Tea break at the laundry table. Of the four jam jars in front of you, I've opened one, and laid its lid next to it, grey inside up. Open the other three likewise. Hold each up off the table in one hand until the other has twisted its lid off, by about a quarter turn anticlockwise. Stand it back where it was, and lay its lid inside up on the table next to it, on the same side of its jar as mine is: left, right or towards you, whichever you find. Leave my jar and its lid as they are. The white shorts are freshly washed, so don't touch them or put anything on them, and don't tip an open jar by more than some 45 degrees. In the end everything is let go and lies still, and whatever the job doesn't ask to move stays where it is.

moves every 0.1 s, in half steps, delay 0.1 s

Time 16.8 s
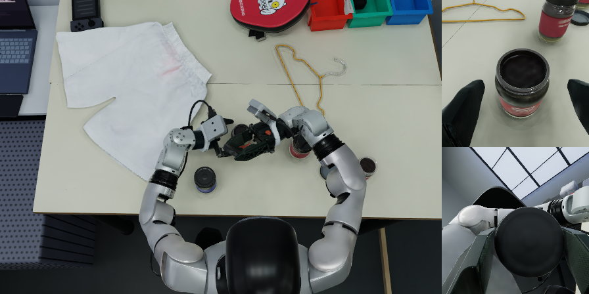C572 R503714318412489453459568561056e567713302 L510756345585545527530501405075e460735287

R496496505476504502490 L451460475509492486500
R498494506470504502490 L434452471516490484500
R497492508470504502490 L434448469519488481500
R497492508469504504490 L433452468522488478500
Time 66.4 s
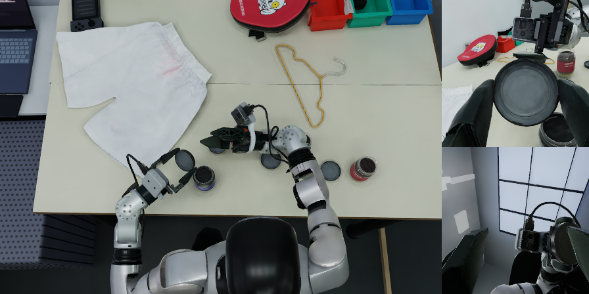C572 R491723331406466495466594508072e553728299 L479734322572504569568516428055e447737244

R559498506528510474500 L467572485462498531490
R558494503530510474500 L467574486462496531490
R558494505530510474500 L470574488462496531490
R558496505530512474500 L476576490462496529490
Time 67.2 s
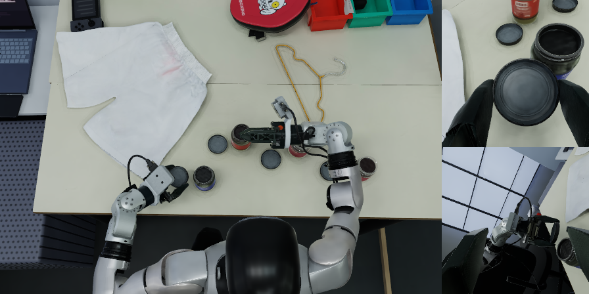C572 R511724333400503502503590544072e571726296 L473759318562556556563508423055e440728247

R561504508531512471500e554472478 L490578492460496531490
R563504509531512471500e553470474 L486578491462494531490
R560508510531514471500 L486568491471496524490
R555508506532512475500 L484558492479496518490
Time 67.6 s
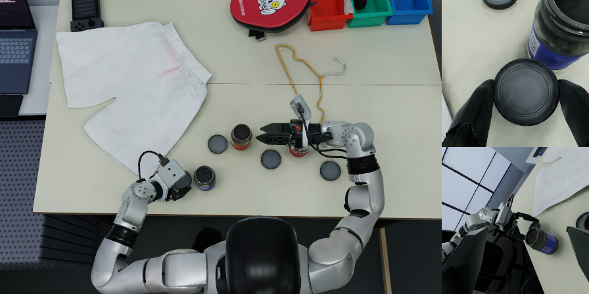C572 R522726334403522511524578558072e580721292 L474770317552575542561502421055e439727255

R560514510533514471500 L485540495488496511490
R563514513535514472500 L488526498494496506490
R564514516536514470500 L489512501
R564514516536514470500 L490504503
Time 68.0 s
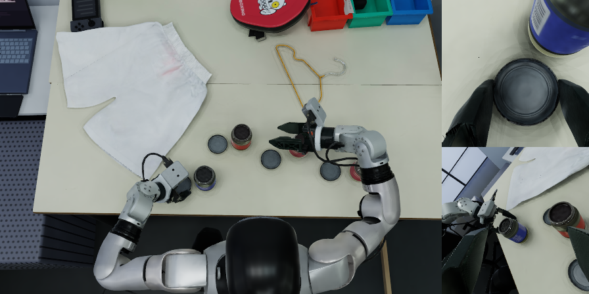C572 R532729335409536521540560569072e586719286 L473777316547580536562499421055e440728258

R564514516536514470500 L492500506501498503514
R566512516536514470500 L492500506501498503511
R568512517538514471500 L490500505501498503510
R568510517538514469500 L490500503
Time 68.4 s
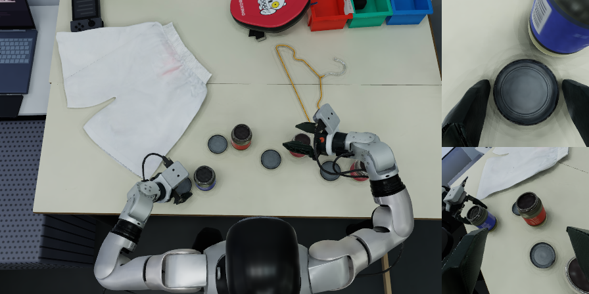C572 R542734336419547534554539575072e591717280 L473777316547580536562499421065e440728258

R568510517538516469500 L492476504504498499500
R568506519541516467500 L492452504506498496500
R561502519535514472500 L499426502510498489500
R550496519531510477500 L504422501512500483500
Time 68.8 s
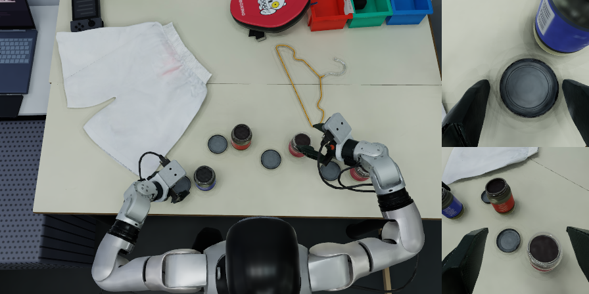C572 R552738337430553548564515576072e594717272 L471773317547580538563501422065e439727257

R541494516523508482500 L505428504512500483500
R538496513520508486500 L504436506513500487500
R534496512515508486500 L505446504510500489500
R530494510515508488500 L502458501507500492500
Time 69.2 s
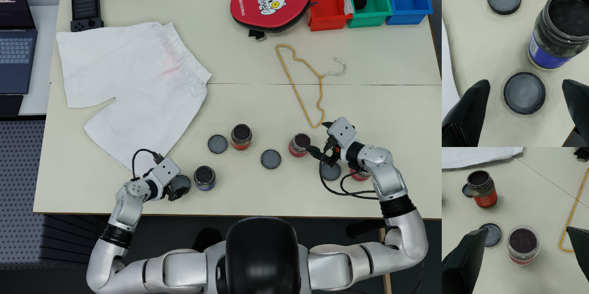C572 R557740338437553557567500575072e596717268 L472761317553572544563500422065e438724254

R526494509512508489500 L499466502506500494500
R525494507510508491500 L500474500504502495500
R525494507510506491500 L500476500504502495500
R525494507509506492500 L500478500504500495500
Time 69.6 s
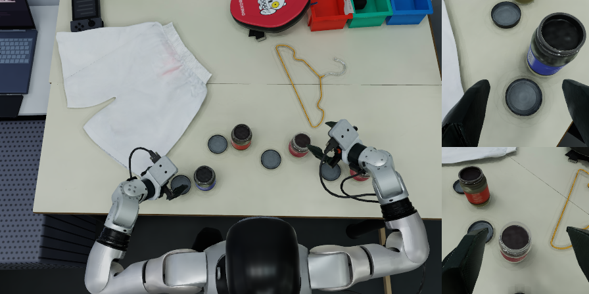C572 R559740339439553559568495573072e596717267 L472756317556570546563500422065e437723253

R525496508509506492500 L500478500504500495500
R525494508509506492500 L503478499504500495500
R523494508507506492500 L503486499
R521494505506506494500 L501492498
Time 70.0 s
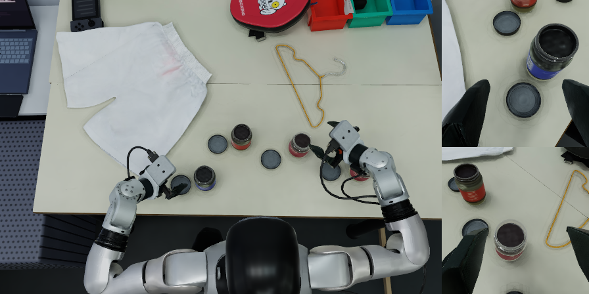C572 R560740339441552561568492573072e596717266 L472753317557567547563501422065e437722252

R518494504504504495500
R515494505503504497500
R515494505503504497500
R517494506503504497500
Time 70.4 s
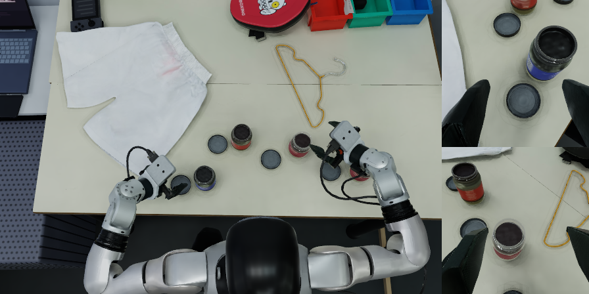C572 R560740339441552562568491572072e596717266 L472753317557567547563501423065e437722252

R515494505503504497500
R509496503
R504500501
hold
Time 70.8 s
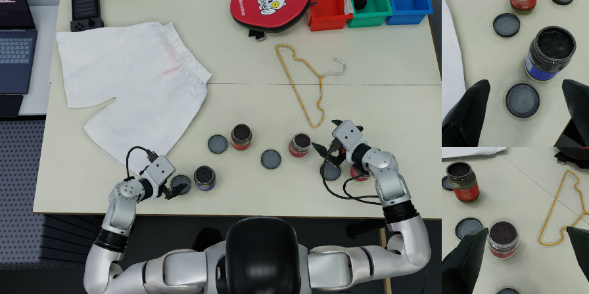C572 R562739340443552563569489571072e596716266 L472753317558567547563500423065e437722252

hold
hold
hold
hold
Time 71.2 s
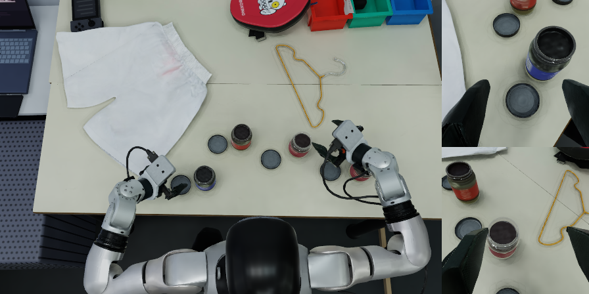C572 R562740340443552564569489571072e596716265 L472753317558567547563500423065e437722252

hold
hold
hold
hold
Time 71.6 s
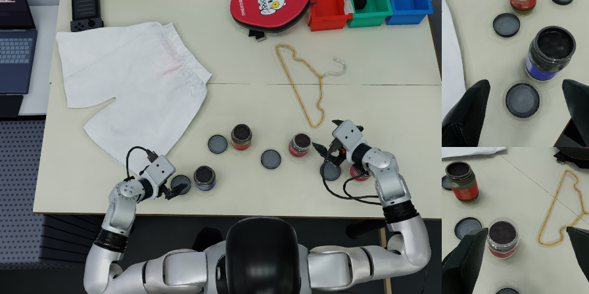C572 R562740340443552564569489571072e596716265 L472753317558567547563500423065e437722252

hold
hold
hold
hold
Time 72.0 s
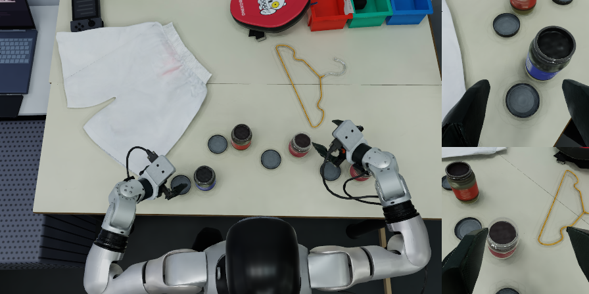C572 R562740340443552564569489571072e596716265 L472753317558567547563500423065e437722252

done
